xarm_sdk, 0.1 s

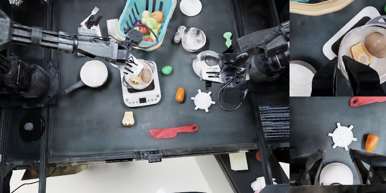R -91 -240 105, -25 3 -97, 10 100 1, 50. L 20 82 85, 17 -12 -98, -59 -81 0, 6. Camera -266 26 828, 22 -1 -98, -7 -100 -1
right.set_servo_cartesian([-90.5, -239.9, 105.0, 179.5, -14.4, 174.7])
right.set_gripper_position(687)
left.set_servo_cartesian([20.0, 82.2, 84.6, -180.0, -11.9, -36.0])
left.set_gripper_position(86)

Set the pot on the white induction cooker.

right.set_gripper_position(675)
left.set_servo_cartesian([20.0, 82.0, 84.3, -180.0, -12.0, -36.0])
left.set_gripper_position(286)
